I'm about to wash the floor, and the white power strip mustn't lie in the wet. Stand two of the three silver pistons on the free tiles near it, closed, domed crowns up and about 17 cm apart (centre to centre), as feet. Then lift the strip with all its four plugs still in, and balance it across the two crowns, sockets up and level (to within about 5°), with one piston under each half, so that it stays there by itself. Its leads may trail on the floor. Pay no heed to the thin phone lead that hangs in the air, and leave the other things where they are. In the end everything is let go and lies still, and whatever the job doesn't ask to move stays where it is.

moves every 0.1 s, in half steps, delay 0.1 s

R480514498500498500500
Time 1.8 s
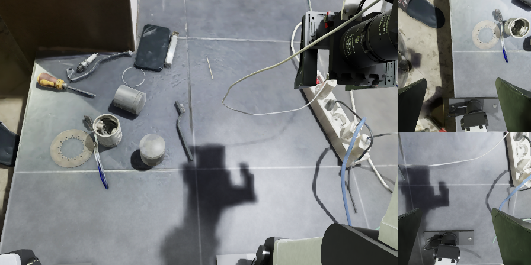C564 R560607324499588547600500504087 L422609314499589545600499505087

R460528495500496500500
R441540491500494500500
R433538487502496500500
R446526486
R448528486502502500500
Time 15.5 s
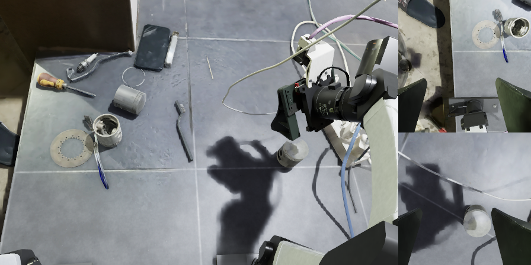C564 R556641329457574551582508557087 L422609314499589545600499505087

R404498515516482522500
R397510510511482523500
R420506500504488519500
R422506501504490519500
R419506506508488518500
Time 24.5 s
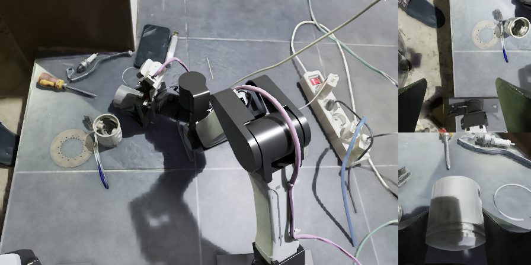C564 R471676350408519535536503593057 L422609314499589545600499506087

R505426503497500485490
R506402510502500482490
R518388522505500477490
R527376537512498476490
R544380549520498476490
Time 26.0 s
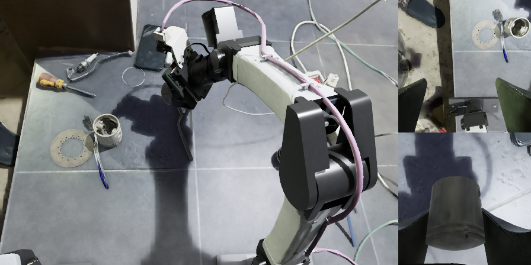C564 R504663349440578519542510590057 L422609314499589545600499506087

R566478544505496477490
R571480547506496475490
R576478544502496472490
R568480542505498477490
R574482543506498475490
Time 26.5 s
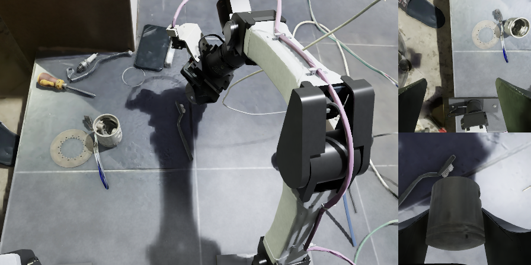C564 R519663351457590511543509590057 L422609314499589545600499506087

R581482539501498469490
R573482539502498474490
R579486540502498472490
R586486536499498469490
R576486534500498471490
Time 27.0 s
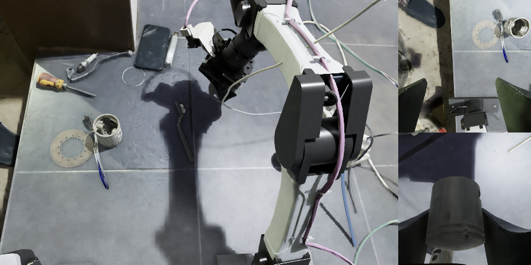C564 R534663353475597503544508589057 L422609314499589545600499506087

R582488537501500469490
R589486534497500467490
R581488533498500471490
R583500531497500467490
R584508527496500464490
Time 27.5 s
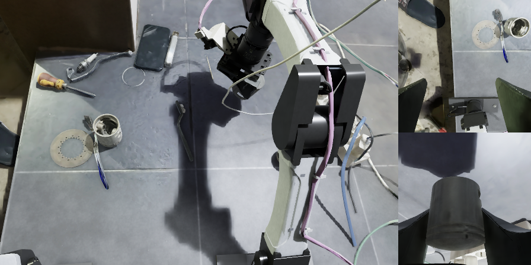C564 R548664356495600496546506589057 L422609314499589545600499506087

R564504525498498473490
R557514521499500475490
R549516519501500478490
R541514519502500482490
R531520517501500486490
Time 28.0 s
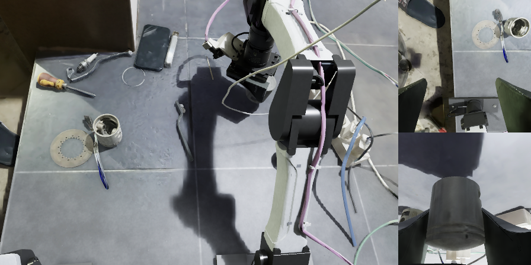C564 R557669357510599490546504589057 L422609314499589545600499506087

R523520515504500491490
R519520515504500493490
R517520506
R516518504
R514518501
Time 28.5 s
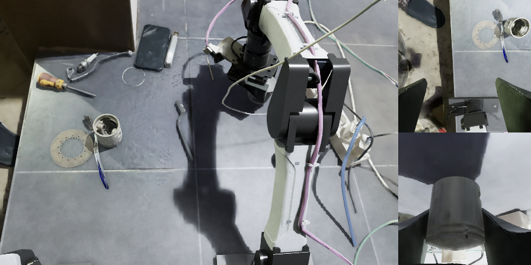C564 R558673359513599492546501589057 L422609314499589545600499506087

R512520501
R512520503
R512520503
R512514503
R512508501
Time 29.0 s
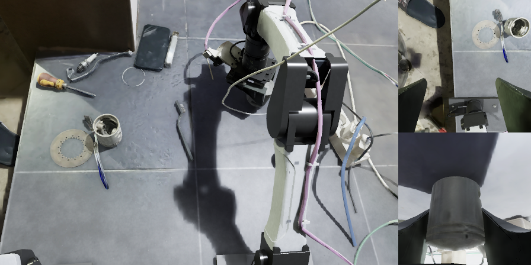C564 R558676359513599491546502589057 L422609314499589545600499506087

R512504503
R511502505
R511502505
R511502505
R511502505
R509500504
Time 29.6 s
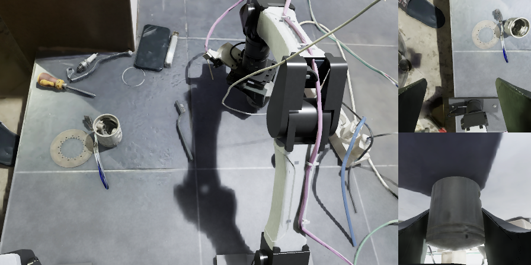C564 R559677359514599491546502589057 L422609314499589545600499506087

R505500503
hold
hold
hold
R500500502500500500532
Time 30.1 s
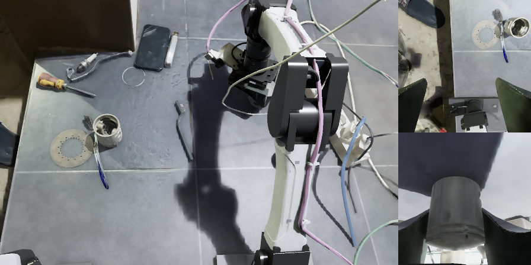C564 R560677359514599491546501589057 L422609314499589545600499506087

R500500502500500500532
R498500502500500500526
hold
hold
hold
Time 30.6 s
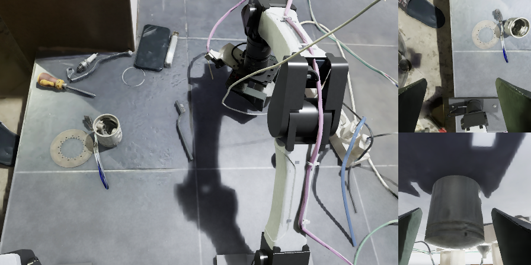C564 R560677359515598491546501589087 L422609314499589545600499506087

hold
R499474504502502502500
R498452508503504503500
R502426511508510508500
R506412512512514511500
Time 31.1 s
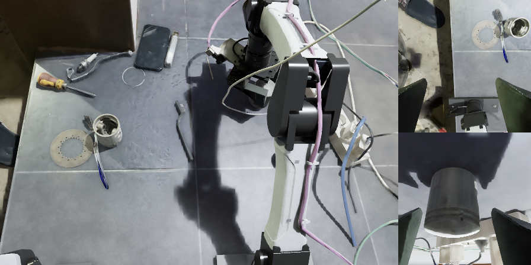C564 R560671360515599492546500589087 L422609314499589545600499506087

R515402505519522517500
R520394504524528520500
R530388493527532525500
R539376490535534526500
R553378483539534527500
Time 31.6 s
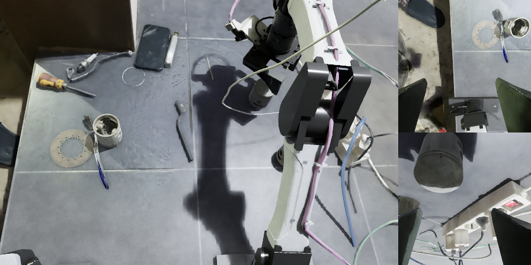C564 R568656361504600500561497579087 L422609314499589545600499506087

R561386477539534527500
R560406470533530528500
R554430469527526527500
R539450474521520523500
R538456476521520523500
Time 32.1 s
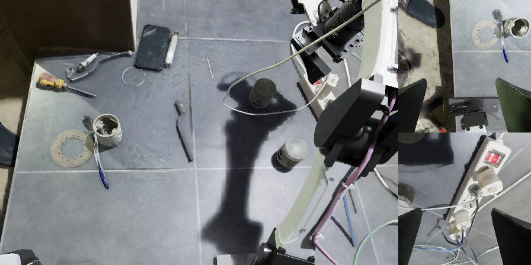C564 R586641356494598519578492563087 L422609314499589545600499506087

R543452475525520524500
R534452475524518522500
R536462475528520523500
R532476478530520523500
R515482479522516521500
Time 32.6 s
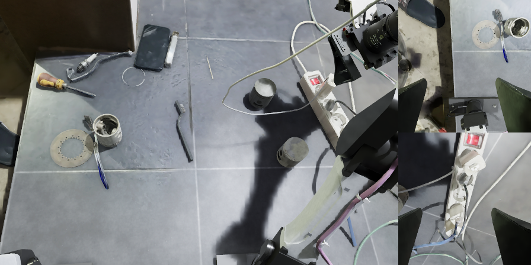C564 R599638353488593535587493549087 L422609314499589545600499506087

R507494479518516520500
R498500489520514519500
R497504487518514518500
R491494484515510516500
R487490487513508513500
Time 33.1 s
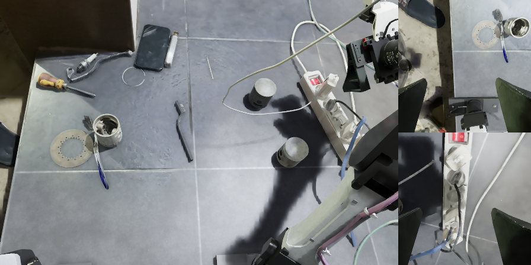C564 R605643351485589543592497539087 L422609314499589545600499506087

R483488492514506511500
R483490492512506511500
R484492490510506510500
R486492491510506508500
R486490491510506508500
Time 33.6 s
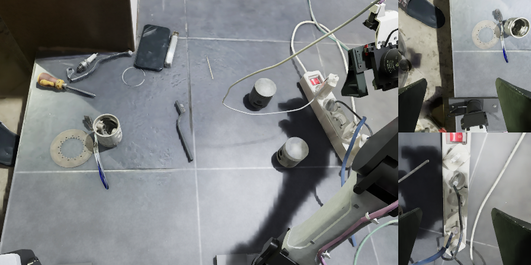C564 R606646351483587547594499535087 L422609314499589545600499506087

R486486491510504508500
R484480490511504507500
R483476492509502506500
R481474494509500506500
R483474494507500504500
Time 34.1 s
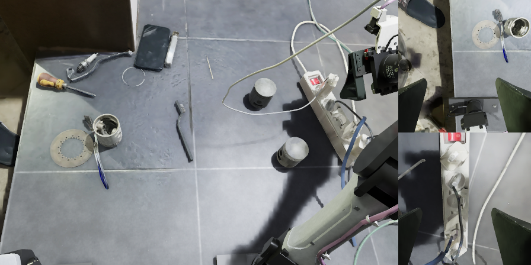C564 R606648350482586549594500533087 L422609314499589545600499506087

R483474494507500504500
R483474492507500504500
R485478495505500503500
R491486496
R494500499
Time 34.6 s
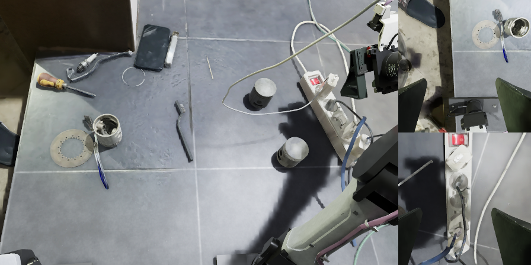C564 R604644350482584552594500534087 L422609314499589545600499506087

R497506497
R498506498
hold
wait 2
R505526495493500496500
R508552492483500494500
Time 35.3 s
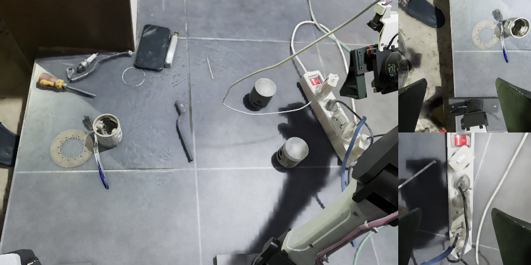C564 R604645349481584551594501533087 L422609314499589545600499506087

R510578490476500490500
R514598493470500487500
R514606493468500489500
R505608495468498489500
R502596500474498490500
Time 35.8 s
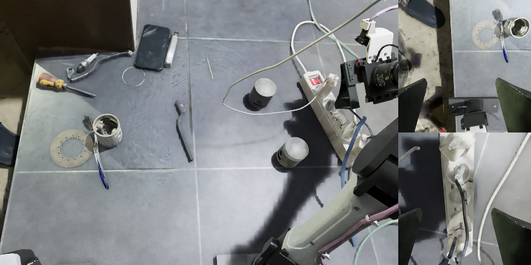C564 R606658347485591539595502531087 L422609314499589545600499506087

R502586500479498491500
R502576500481498492500
R500558498485498495500
R498552502489498495500
R497550503491498496500
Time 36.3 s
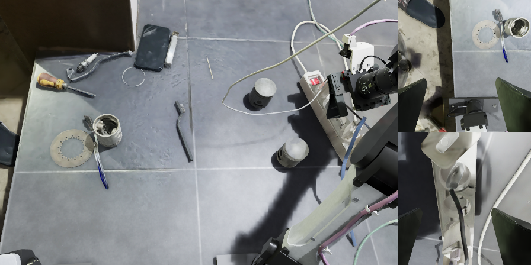C564 R607667347489594533595500531087 L422609314499589545600499506087

R495552503490498498500
R494550501490496500500
R494548501490496498500
R493546503492496498500
R493546503492496498500
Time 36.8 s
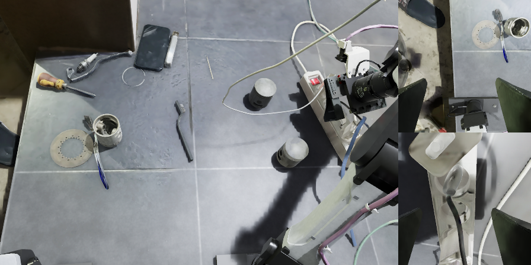C564 R607671347489594532595500531087 L422609314499589545600499506087

R493544503490496498500
R494540501490496498500
R493534503492496498500
R493530503494498499500
R493528503494498499500
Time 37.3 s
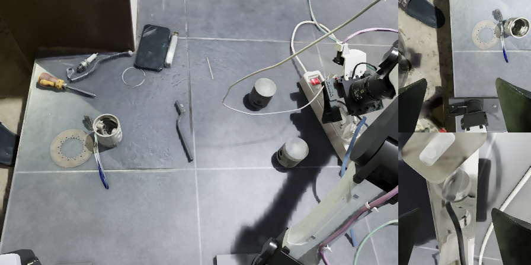C564 R607674346489595531595500531087 L422609314499589545600499506087

R493528503492496498500
R495526503494496499500
R495522503494498499500
R500512502
R502504502
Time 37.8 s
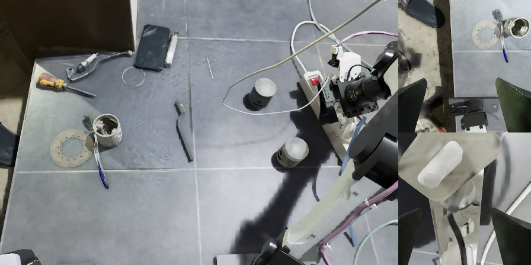C564 R606677346489595528595501532087 L422609314499589545600499506087

hold
R502500502500500500460
R502498502502500500460
R501496504502500500460
R500496502502500500460
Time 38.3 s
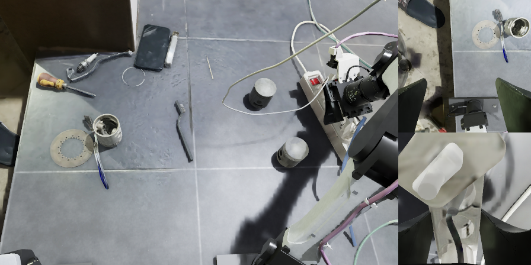C564 R606677346490596527595501532052 L422609314499589545600499506087

R501496504502500500460
R500496502502500500460
R502470502
R500442502
R501404506
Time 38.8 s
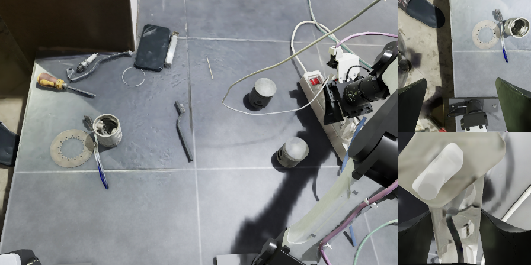C564 R605677345488596524595504532052 L422609314499589545600499506087

R503372515509498496490
R493354523514498491490
R475350519517498489490
R449368509517498489490
R436376504519500490490
